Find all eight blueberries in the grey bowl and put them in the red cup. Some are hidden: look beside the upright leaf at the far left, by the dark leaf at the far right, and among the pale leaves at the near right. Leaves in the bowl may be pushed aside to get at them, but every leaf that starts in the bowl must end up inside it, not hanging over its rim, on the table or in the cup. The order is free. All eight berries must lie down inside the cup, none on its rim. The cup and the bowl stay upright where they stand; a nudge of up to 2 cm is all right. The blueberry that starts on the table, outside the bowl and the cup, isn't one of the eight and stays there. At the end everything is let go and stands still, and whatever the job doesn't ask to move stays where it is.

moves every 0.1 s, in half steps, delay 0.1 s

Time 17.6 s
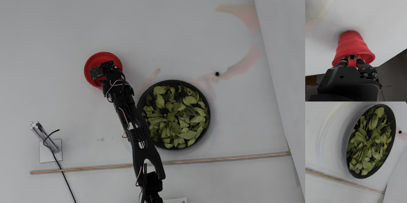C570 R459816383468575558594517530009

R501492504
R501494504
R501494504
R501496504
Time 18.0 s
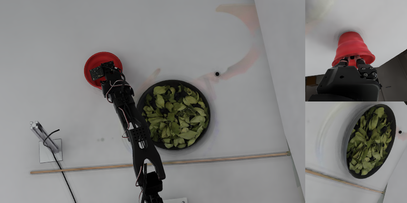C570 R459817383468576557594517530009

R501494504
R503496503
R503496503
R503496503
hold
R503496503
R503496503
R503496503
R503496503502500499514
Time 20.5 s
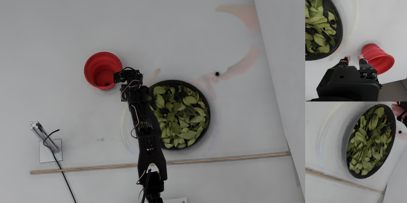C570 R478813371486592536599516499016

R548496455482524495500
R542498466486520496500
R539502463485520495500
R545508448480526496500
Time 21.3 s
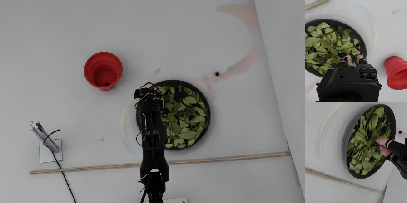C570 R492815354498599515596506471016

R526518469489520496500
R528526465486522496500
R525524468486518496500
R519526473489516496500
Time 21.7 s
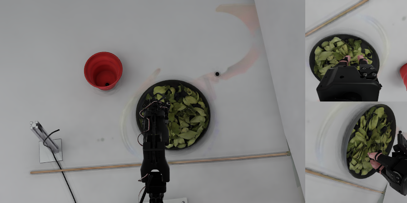C570 R496819347502600505592500460016

R517528480490516498500
R515526481490514498500
R514522485493510498500
R511514491496508498500
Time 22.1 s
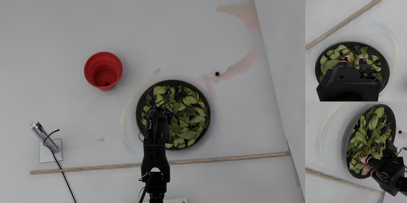C570 R499824343504600498588496453016

R508512493499508498500
R507514499502506499500
R510516496
R510516499
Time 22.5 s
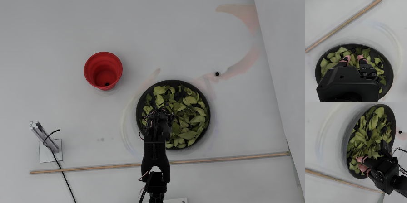C570 R499827342504600497588495452016

R508514501500506497500
R507510499
R507502505
R507500505
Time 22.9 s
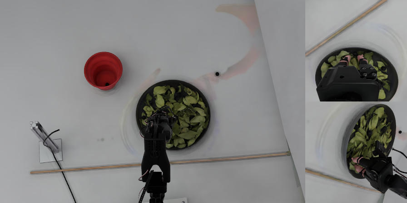C570 R500830341504600495587494451016

R505498506
R505498503
R507498505
R507500505
R505500503
R504498505
R505500503
R505498506
R505498506
R504498505
R505498506
R505498503
R507508505
R509514508502504499500
R511518506
R511520506
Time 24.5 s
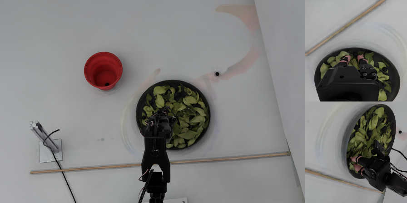C570 R500832341504600494587494451016

R507520505
R505518506
R505514503
R504512502
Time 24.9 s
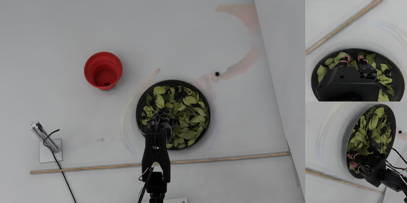C570 R501835342504600495587494450016

R504508502502504499495
R504506499500504500495
R504506499500504500494
R503504497500502500495
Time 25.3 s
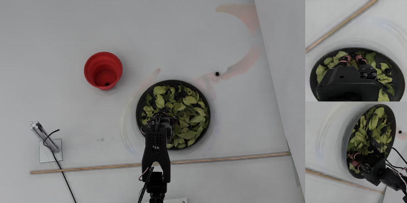C570 R501836342505600496587494450012

R503504497500504500495
R504504499500504500495
R503504500502502499495
R504504499500504500495
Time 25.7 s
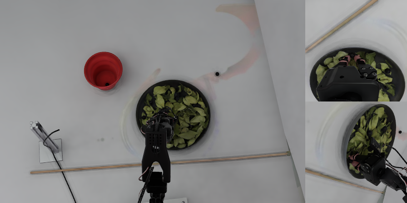C570 R501836342505600496587494450009

R504494499500504500506
R503486497
R504464502
R504448502503504497500
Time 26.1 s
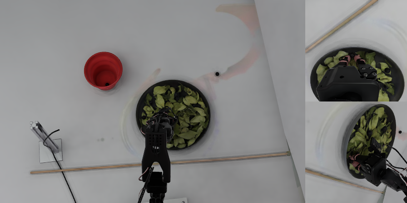C570 R501834342505600496587494450009

R504464505504504499500
R505488503
R506498498
R503498497
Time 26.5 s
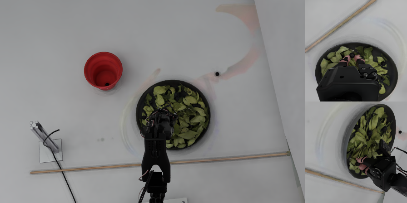C570 R501829343505600498586495450009

R505498496
R506498498
R504498499
R504498499
R506498500
R504498499
R504498499
R506498500
R506498500
R499486508506496500500
R493476517510490499500
R482468537518480503500
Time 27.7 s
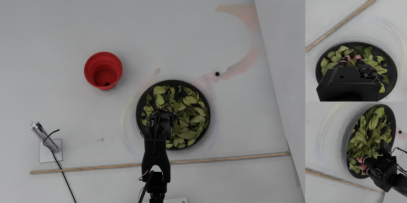C570 R501828344505600500587496450009

R472464551521474503500
R479476534513484502500
R477476544517484504500
R467474553520478504500
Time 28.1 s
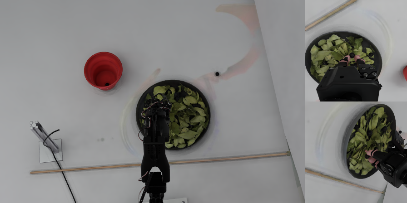C570 R497823351502599511593502462009

R473478545517484504500
R470482539514484504500
R463478549517478504500
R466482540514482504500
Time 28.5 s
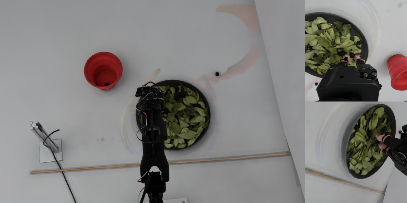C570 R491818361497597523597508476009

R463482537514482504500
R455480542515478505500
R462480539515484505500
R461482534517482504500
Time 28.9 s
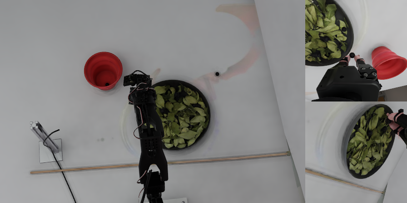C570 R483814369490594533599514490009

R452480539518478505500
R460482530515484505500
R459488526515484505500
R451488532521480506500
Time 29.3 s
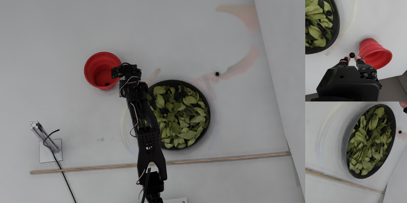C570 R475811376483589542598517505009

R463490522517486504500
R468502515513488502500
R468508518517486501500
R466508519518486503500
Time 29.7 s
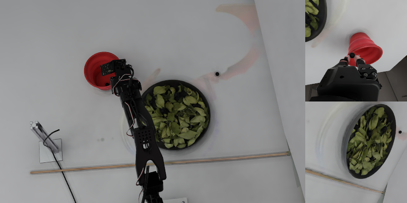C570 R467810380475583549597518518009

R478504511511492501500
R485508508508496501500
R490512506508496501500
R490512504507496502500
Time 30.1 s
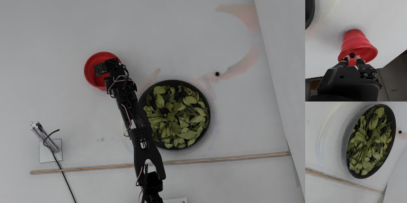C570 R463812382471579554595517525009

R490510504507496502500
R490510504506496500500
R491512502506496500500
R491508505507496502500
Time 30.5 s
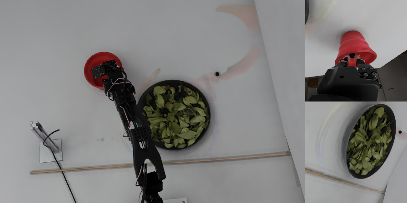C570 R461815383470577556595517528009

R494504502
hold
R500496503
R498492504
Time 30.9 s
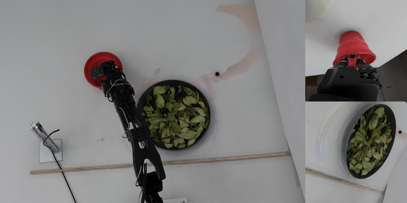C570 R460816383469576557594517529009

R501492504
R500496503
R500496503
R498496501
R498496501
R500496503
R501496504
R500494503
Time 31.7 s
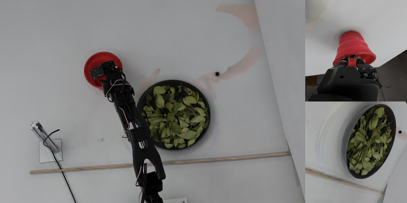C570 R460816383469576558594517529009

R498496501
hold
R500496503
R500494503
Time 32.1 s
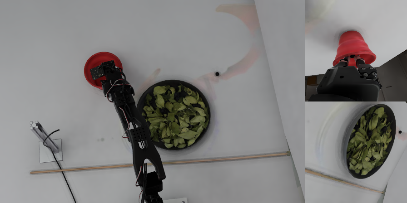C570 R460816383469576558594517529009

R501496502
R500494503
R500494503
R498492504
R500496503503500500514
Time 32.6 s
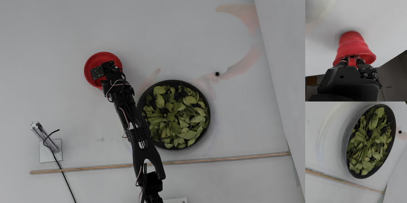C570 R460817383469576557594517529009

R500494503503500500514
R500496503501500502510
R500494503
R498496501
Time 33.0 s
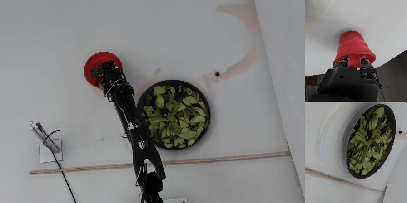C570 R460816383469576557594516529021

R498494501
R498496501
R504488502495508504500
R508482501489516509500
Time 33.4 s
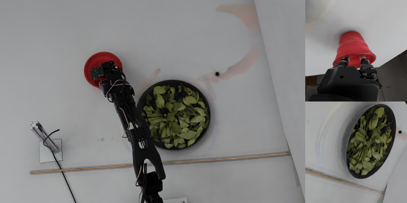C570 R460817383469576557594517529021

R513478499486522512495
R519480497482528513495
R523484493482530513500
R526496490479530510500
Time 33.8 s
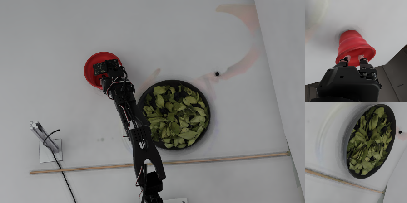C570 R461813382470579553595527513018

R532500491479532510500
R533504489480532507500
R533506489480532507500
R532508488480532507500
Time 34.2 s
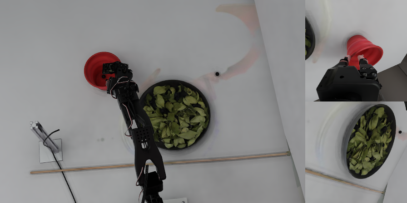C570 R466814379475585546593534488017

R534512484478532506500
R535514483479532503500
R535514483479532503500
R535512483481534503500
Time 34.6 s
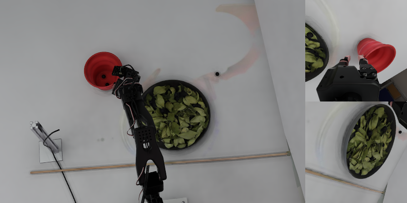C570 R471817376481591537587533464017

R532514482481534503500
R532514482480534501500
R534514481480534501500
R533514480482536500500
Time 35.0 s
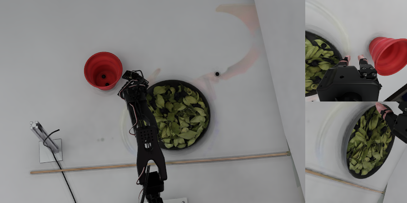C570 R477820372486595528575528441017

R530512479482536500500
R531510481482534500500
R530510482483534499500
R531510481483536499500
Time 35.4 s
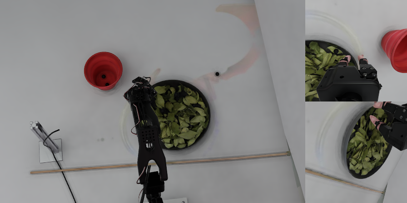C570 R481823368491598518559520421017

R528510481482536497500
R525512480482536497500
R524512485483536496500
R522510486483536496500
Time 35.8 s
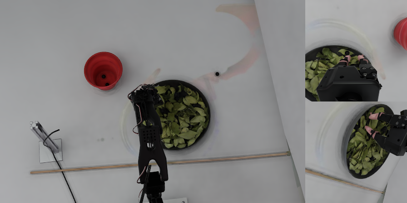C570 R486826363495600506538507408017

R519508489486532496500
R518508493489528496500
R514510498495518497500
R511512501499508498500
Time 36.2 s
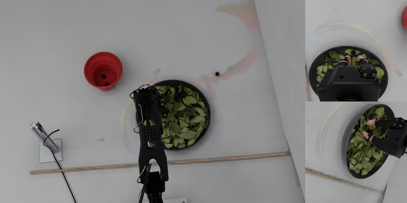C570 R488828361497600497520498402017

R511514501
R510514502
R511514504502506499500
R508508503
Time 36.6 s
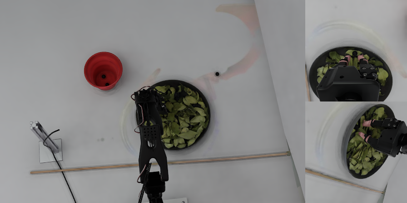C570 R489830360498600495519495402017

R508502503
R505498506
R505498506
R507498505
R505498506
R505500503
R505498503
R507498505
R505496506
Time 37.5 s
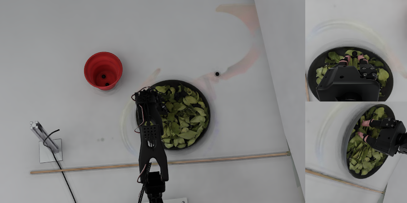C570 R489831360498600495518496402017

R507500502
R507500502
R507498502
R505498503
R505500503
R507498505
R510508505
R511522501499504498500
R511524501499506498500
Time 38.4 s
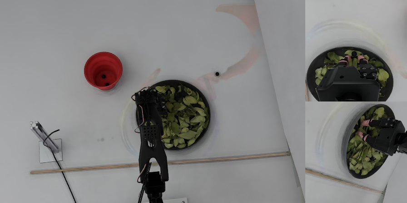C570 R489833361498600496518496402017

R510520502
R510514502
R508510501
R507508499499504498495
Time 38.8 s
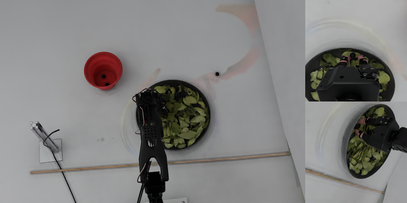C570 R490836362498600497518498402017

R510506496499504498495
R509506495496504498493
R509504495496504498494
R508508493496504498495
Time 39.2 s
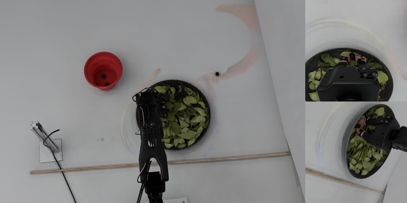C570 R490836363498600499518499402010

R508506493496504498495
R508506491496504498495
R508504493499504498495
R508504493496504498495
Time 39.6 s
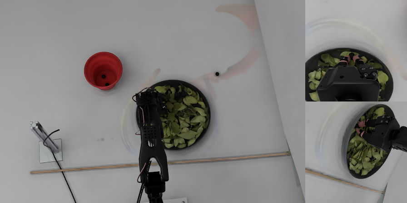C570 R490836363498600499518499402006

R509504495496504498506
R508496493
R508486493
R506464498
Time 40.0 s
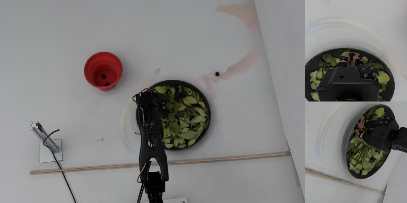C570 R490835361498600496518496402006

R505448503
R507462508
R507486508
R506498500
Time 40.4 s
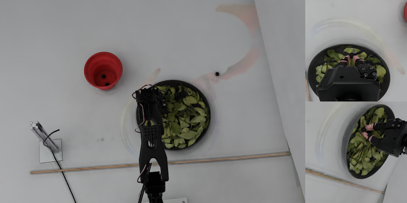C570 R490829362498600497517498402006

R507498499
R507498499
R506498500
R506498500
R507498499
R506498500
R506498500
R507498499
R506498500
R505496503
R505496503
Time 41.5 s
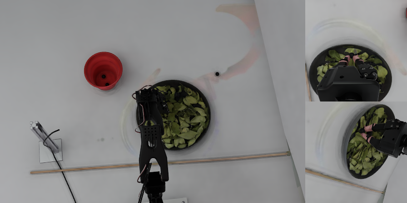C570 R490829361498600496517496402006

R507496505
R508486503506496500500
R511474504510486499500
R508468509516478500500
R503468516518474500500
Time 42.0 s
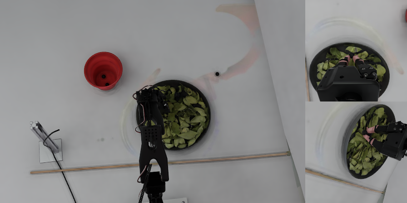C570 R490827361498600499524499403006

R495472518518470500500
R492476521521468500500
R486478523521468500500
R480480523518468500500
